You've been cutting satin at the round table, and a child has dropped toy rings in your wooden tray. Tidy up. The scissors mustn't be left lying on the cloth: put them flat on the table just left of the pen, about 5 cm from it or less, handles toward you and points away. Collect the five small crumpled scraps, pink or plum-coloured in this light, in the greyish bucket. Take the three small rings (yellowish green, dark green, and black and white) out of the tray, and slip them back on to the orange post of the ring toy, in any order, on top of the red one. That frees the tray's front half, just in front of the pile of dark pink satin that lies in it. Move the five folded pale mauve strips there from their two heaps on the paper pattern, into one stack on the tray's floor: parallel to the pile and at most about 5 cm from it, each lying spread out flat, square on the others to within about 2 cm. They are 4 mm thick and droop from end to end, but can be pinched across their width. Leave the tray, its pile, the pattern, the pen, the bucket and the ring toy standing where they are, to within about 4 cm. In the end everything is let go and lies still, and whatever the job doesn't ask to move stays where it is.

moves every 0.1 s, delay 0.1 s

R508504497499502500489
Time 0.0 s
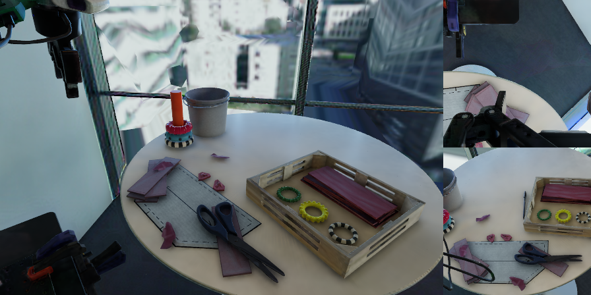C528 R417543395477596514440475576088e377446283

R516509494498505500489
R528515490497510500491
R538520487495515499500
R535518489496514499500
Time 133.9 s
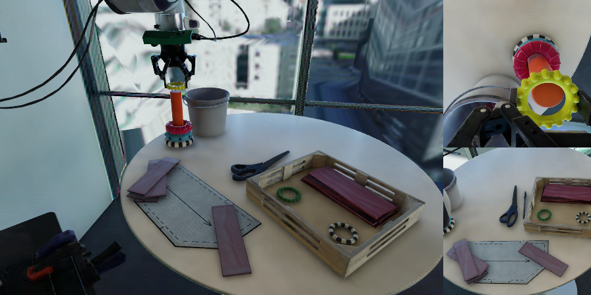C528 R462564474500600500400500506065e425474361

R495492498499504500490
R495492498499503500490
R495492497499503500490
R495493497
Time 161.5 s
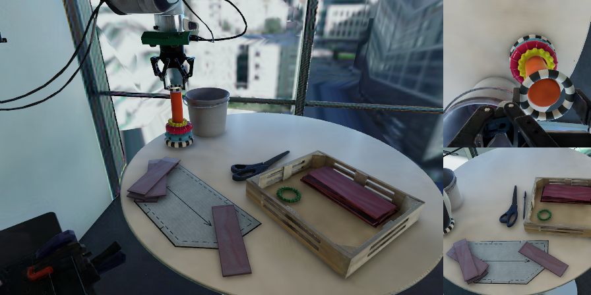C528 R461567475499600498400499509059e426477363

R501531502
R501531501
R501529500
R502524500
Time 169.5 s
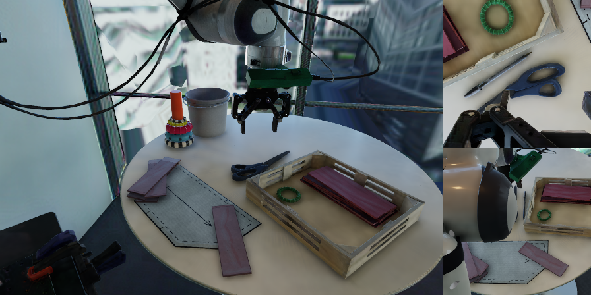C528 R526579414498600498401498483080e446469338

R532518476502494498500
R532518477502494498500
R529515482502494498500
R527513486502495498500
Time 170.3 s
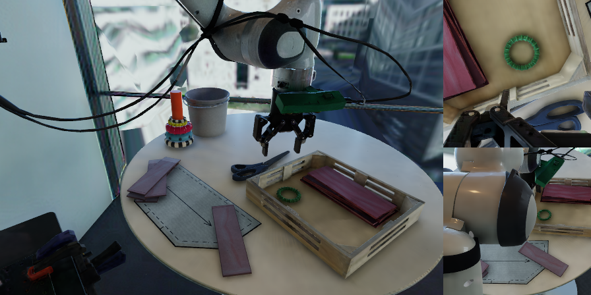C528 R539587401498600499403498478080e453473335

R514504497501497498500
R514504497501497498500
R515504496501497498500
R515504496501497498500
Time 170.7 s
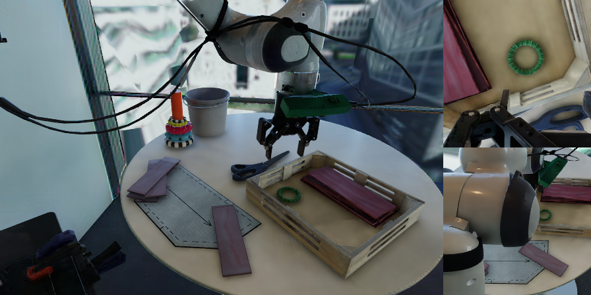C528 R541588400498600499403497477080e454475334

R515505496501497498500
R513504497501497498500
R511503499501497498500
R510501501501498498500
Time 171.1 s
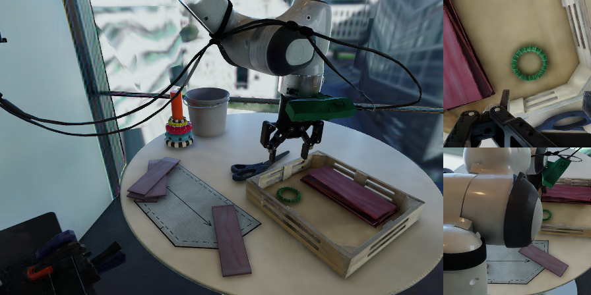C528 R542590398497600499403497477080e455475334

R509500502501498498500
R508500503501498498500
R507500502501498498500
R506501502501498498500
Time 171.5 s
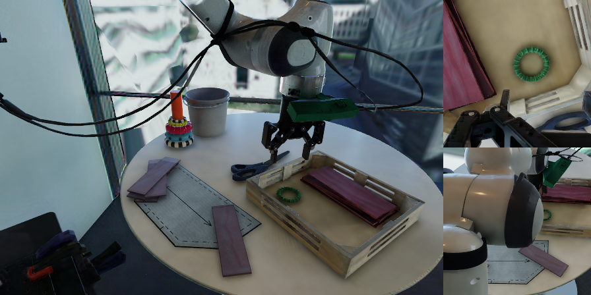C528 R543590398498600499403498476080e455476334

R504501501
R502501501
hold
hold
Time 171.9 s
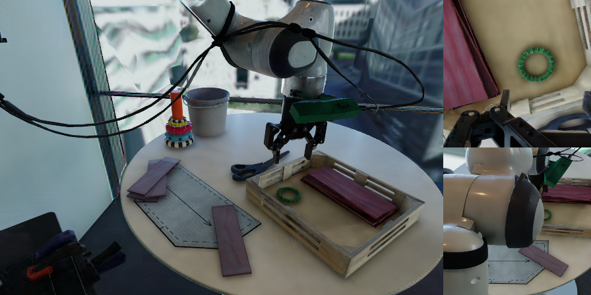C528 R545590399499600500403499475080e455476334

hold
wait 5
R501506497
R502513494
R502528493
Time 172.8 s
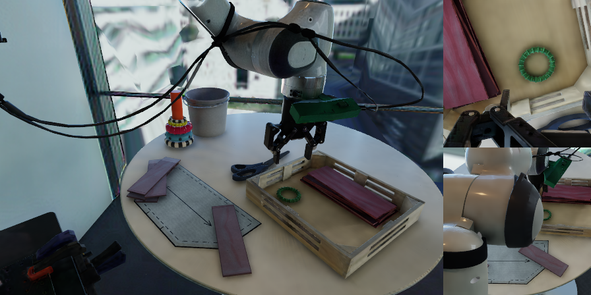C528 R545591398500600500403500475080e456477335

R501540493
R500538495
R499538496
R499532497
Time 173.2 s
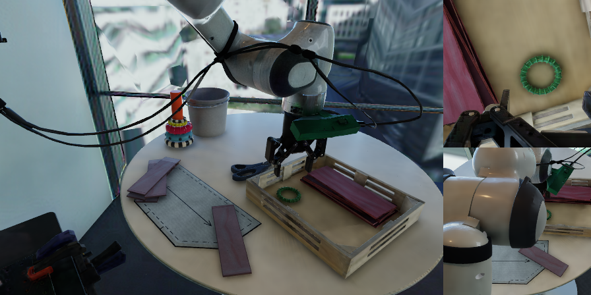C528 R545601397499600500403499475080e458481335

R499527498
R500523499
R500519499
R501513500
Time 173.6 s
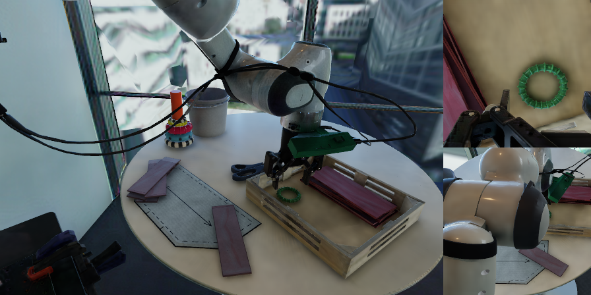C528 R545609396499600500403499475080e460485336

R501510500
R502509500
R502509500
R502510500
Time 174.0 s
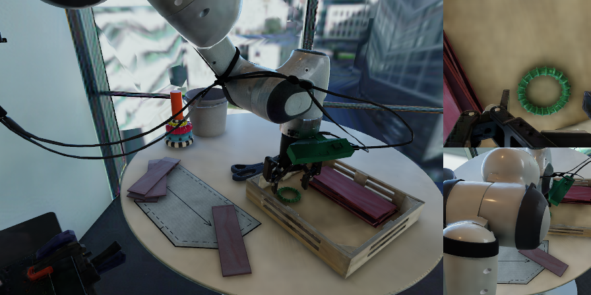C528 R545612396499600500403499475080e461486337

R502511500
R502511500
R502508500
R502505500
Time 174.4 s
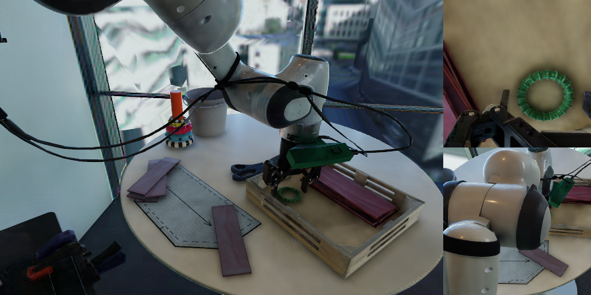C528 R545615396499600501403499475080e462488337

R502502500
hold
hold
hold
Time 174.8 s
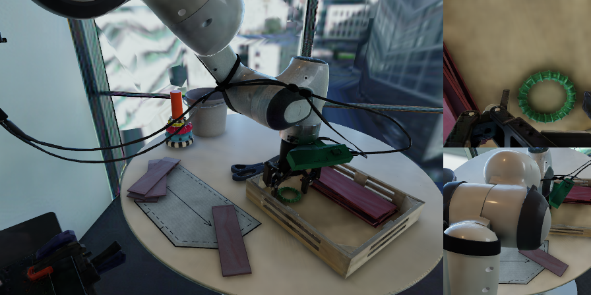C528 R545615397499600500403499475080e462488337

R500501499499499499460
R500501499499500500460
R499500500500500500460
R499500500500501500460
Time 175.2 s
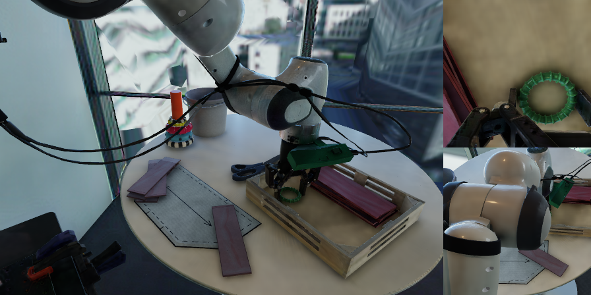C528 R546615397500600500403500474062e462488337

R497502499500501500460
R497501499500501500460
R497501499500501500460
R497501499
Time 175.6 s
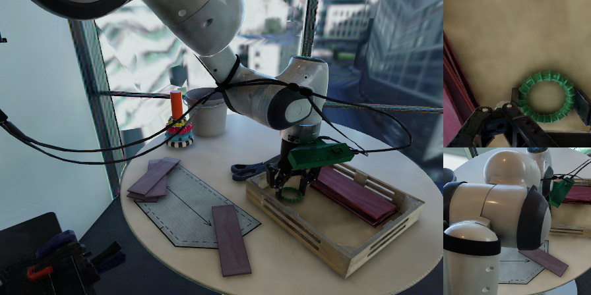C528 R546615397500600500403500474062e462488337

R497501499
R497501499
R497501499
R497501499
R497501499
R497501499
R497501499
R497501499
R497501499
R497501499
R497501499
R497491499
R497481499
R494461503
R490441506500502501490
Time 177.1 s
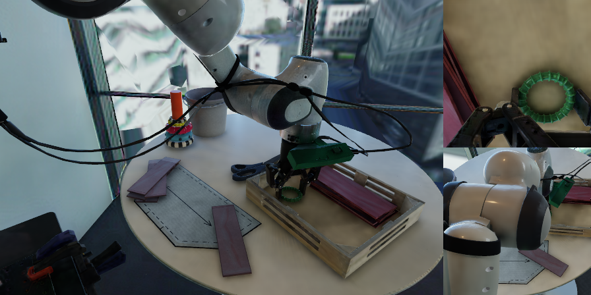C528 R546614397501600500403501475062e461486337

R479427515500504501490
R467420522499505502490
R468438517499504503490
R460445521499505503490
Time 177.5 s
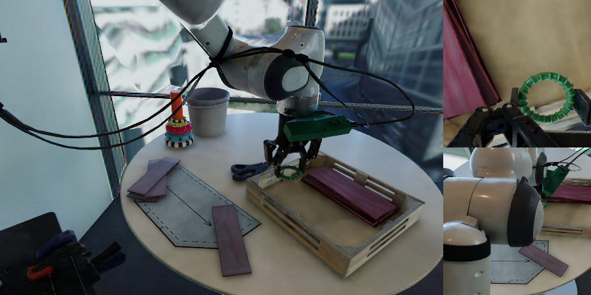C528 R543595403503600500403503478062e456479337

R455451525499506504490
R453457527500506504490
R454460528500505504490
R456462527500505503490
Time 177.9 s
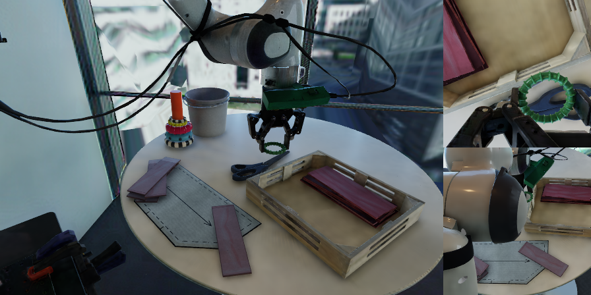C528 R532585413503600500402503483062e449472338

R466470517500504503490
R467473517500504503490
R466474518500504504490
R462473522500504504490
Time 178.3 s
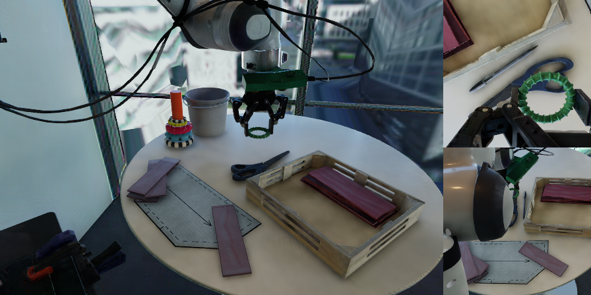C528 R524579420503600500401503486062e444468340

R467475518500504504490
R466474520499504503490
R464475521499504503490
R462474524499504503490
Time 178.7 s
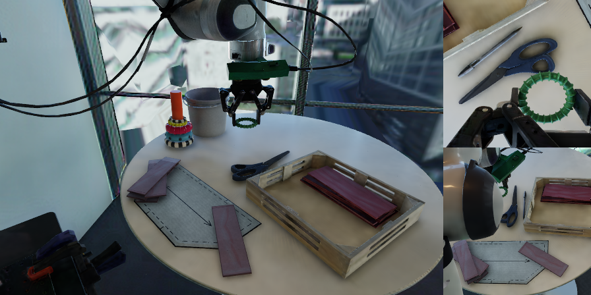C528 R515575428502600500401502490062e440467342

R468477519500503503490
R468477520500503503490
R467476521499504503490
R464476524499504503490
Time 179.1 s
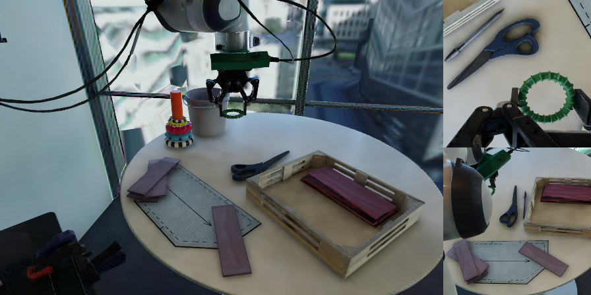C528 R506572435502600501400502493062e437465344

R470477520499504503490
R470477523499503503490
R470476525499504503490
R467476528499504503490
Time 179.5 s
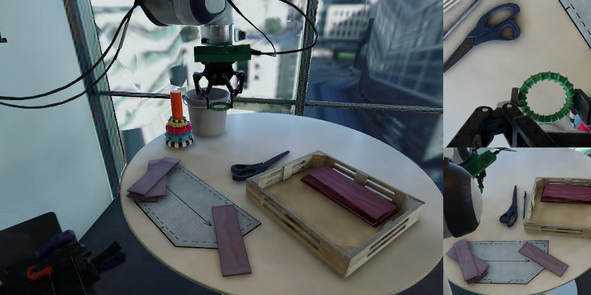C528 R497569442502600501400502496062e434465345

R473478523499503502490
R472479525499503502490
R472479526499504502490
R469478529498504502490
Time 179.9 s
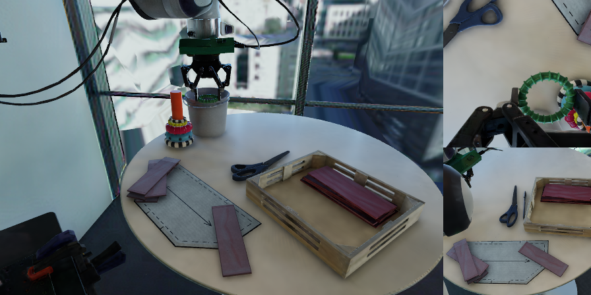C528 R488565450502600501400502500062e431465348

R475481524498503502490
R475483527498503502490
R475485529498503502490
R474486531498504502490
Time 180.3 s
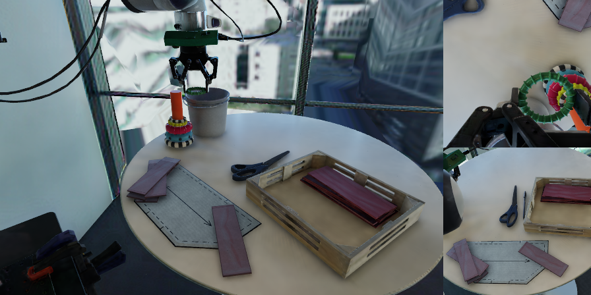C528 R479562457501600501400501503062e428465351

R471487534498504501490
R471488534498504501490
R476489530498503501490
R481491525498502501490
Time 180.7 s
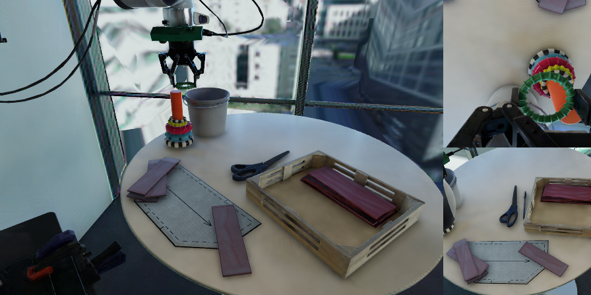C528 R468560466501600501400501507062e426468355

R486493521
R489494517
R491495514
R494494511
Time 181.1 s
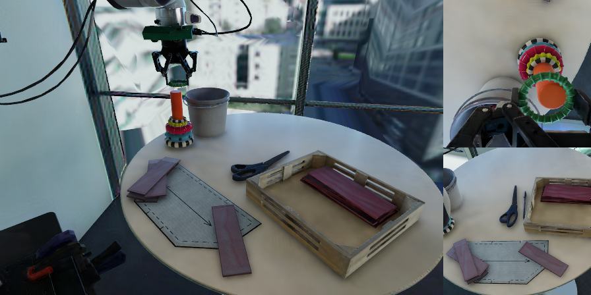C528 R463561472501600501400501508062e425471358

R496495508498501502490
R498496507
R498498506
R497499506
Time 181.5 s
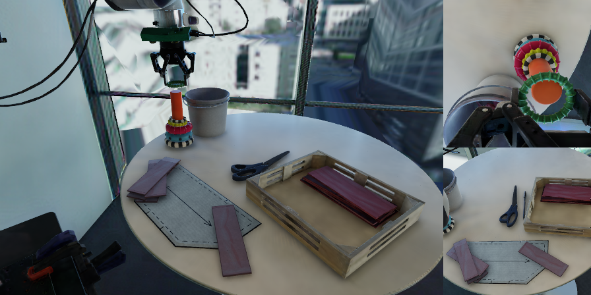C528 R462562473501600501400501509062e424472360

R496499506
R497497505
R499494504
R500492503
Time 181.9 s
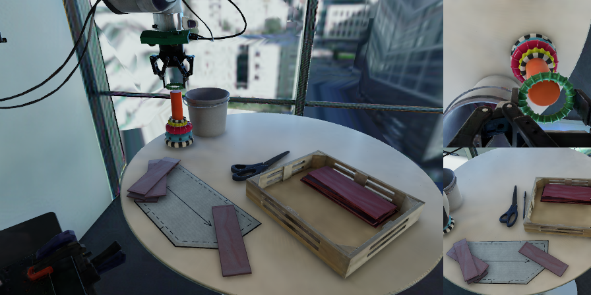C528 R461564474500600501400500509062e425474361

R501491503
R501491503
R501492502
R501495502
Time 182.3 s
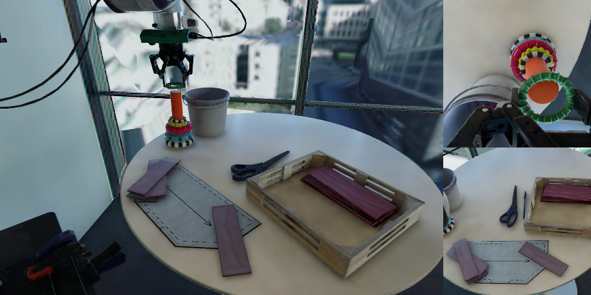C528 R461563475500600500400500509062e425474361

R501498501
hold
hold
hold
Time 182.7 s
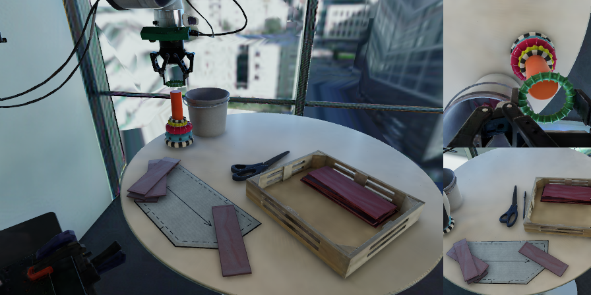C528 R461562475500600499400500509062e425475362

hold
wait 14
R500506497
R500512495
R500517495
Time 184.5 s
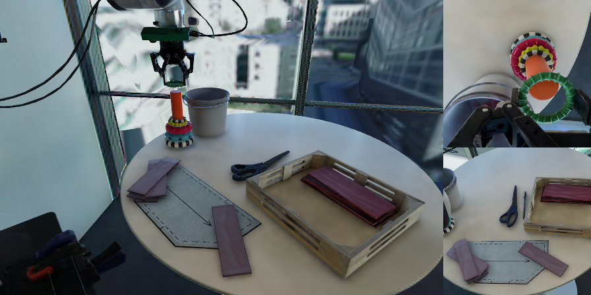C528 R461563475499600499400499509062e425475362

R500520496
R501524499
R501528501
R501532503
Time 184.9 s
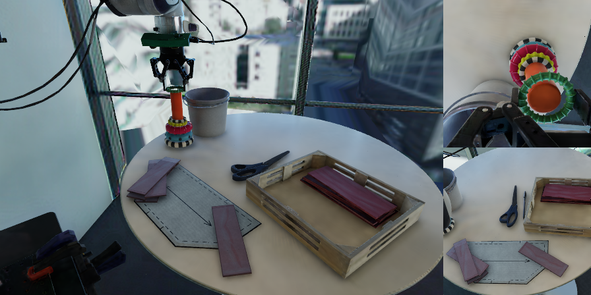C528 R461568473499600498400499509062e426475362

R502534503
R501538501
R502535502
R503525504
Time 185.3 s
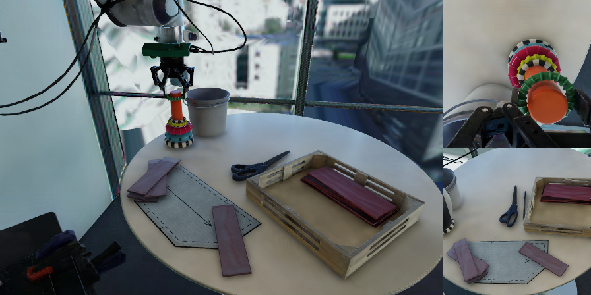C528 R460575473499600498400499508062e426477363

R503519504
R504515504
R504515504502501498490
R504516504
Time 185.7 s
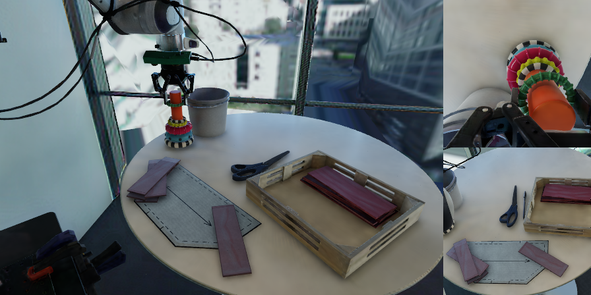C528 R460578473499600498400499508062e427478363

R503517503
R503517503
R503514503
R503511504
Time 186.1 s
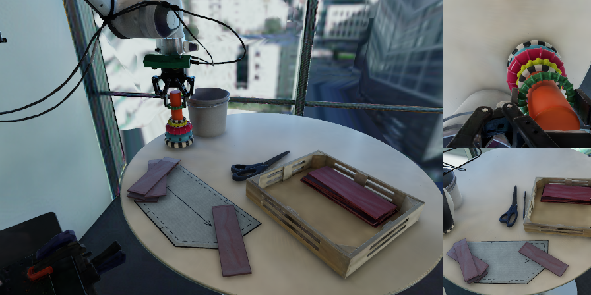C528 R460581473499600498400499508062e427479364

R504509504
R504508504
R504508504
R504508504
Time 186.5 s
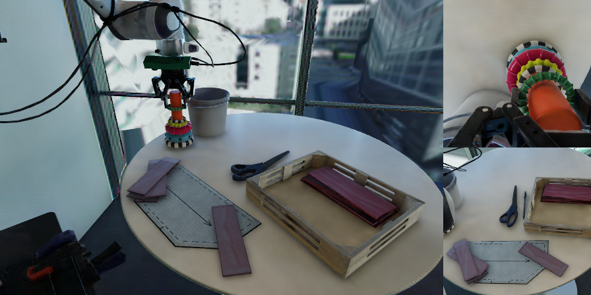C528 R460581473499600499400499508062e427479364

R503507503
R501505502
R500503501
hold
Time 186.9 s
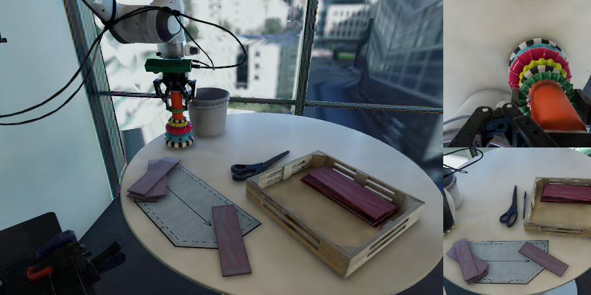C528 R461584474500600500400500509062e427480364

hold
hold
hold
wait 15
R500500499500500501518
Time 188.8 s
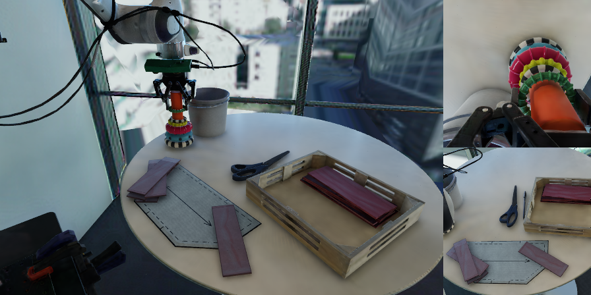C528 R461583474500600500400500509062e427480364

R500500499500500501518
R500500499500500501518
R499500499500500501511
hold
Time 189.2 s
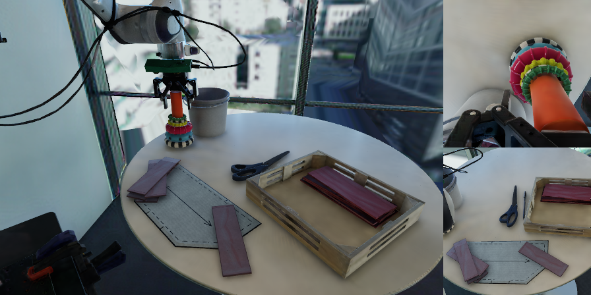C528 R462583474500600500400500509080e427480364

R498500500
R498500500
R498500500
R498500500
R498500500
R498500500
hold
R498490500
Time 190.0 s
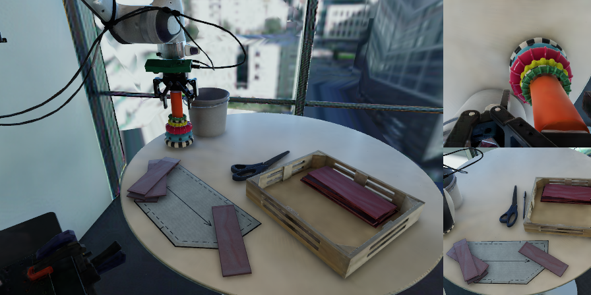C528 R461583474500600500400500509080e427479364

R499480500
R499465499
R500453499
R500450499
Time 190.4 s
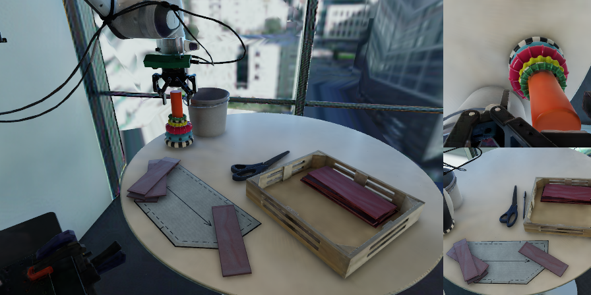C528 R461577474500600500400500510080e426477363

R500452499
R498471486499501500500
R496488472499502500500
R494505460499504500490
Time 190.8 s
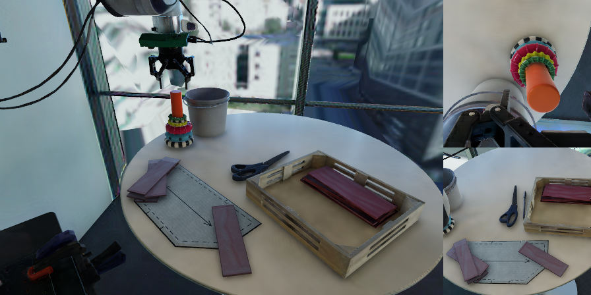C528 R460565471500600500401500510080e424471358

R492514452500506500490
R491517450501507500493
R492512461502506499500
R492511461502507499500
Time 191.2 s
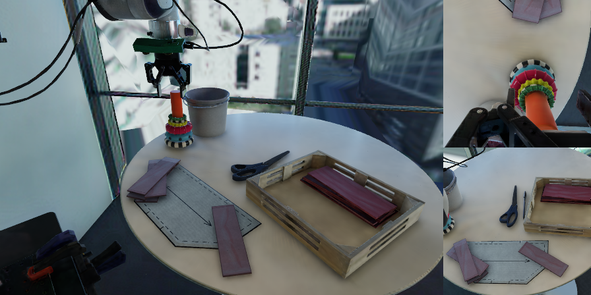C528 R459569458499600498401499514069e423464352

R491511462502507498500
R491513458502508498500
R493510467502507498500
R493511465502507498500
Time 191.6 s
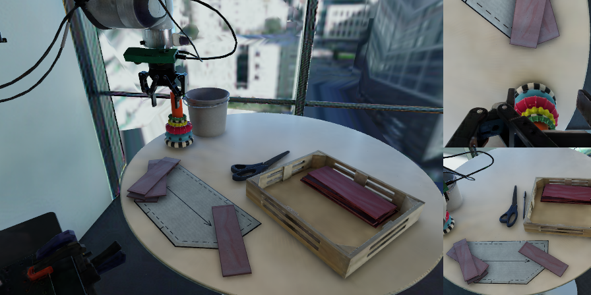C528 R456574446499600497402499519069e420458345

R493512464503508498500
R493513462503508498500
R493515459503508498500
R494513460503508498500
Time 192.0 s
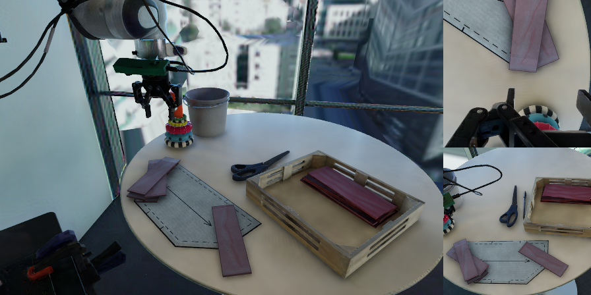C528 R454579435498600498403499525069e418454340

R496510467503507498500
R497508472503507498500
R498505479503506498500
R499504483502505498500
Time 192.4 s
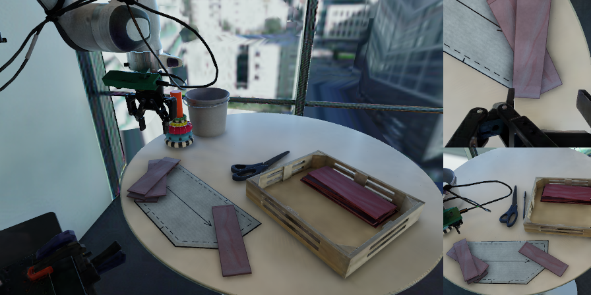C528 R452583424498600498404499530069e415451335

R499503488502504498500
R500502492503504498500
R501501496503503498500
R502500497503503498500
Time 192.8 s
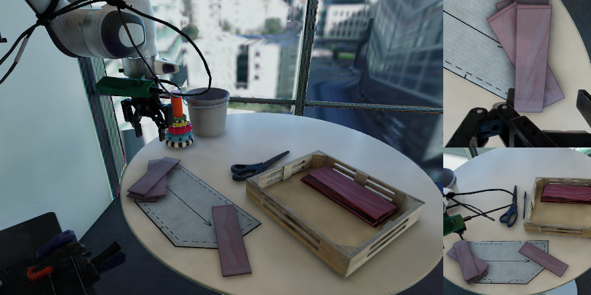C528 R451585419499600497405499532069e414449333

R503500498503503499500
R503500498503503499500
R503500499503502498500
R503499502503502498500
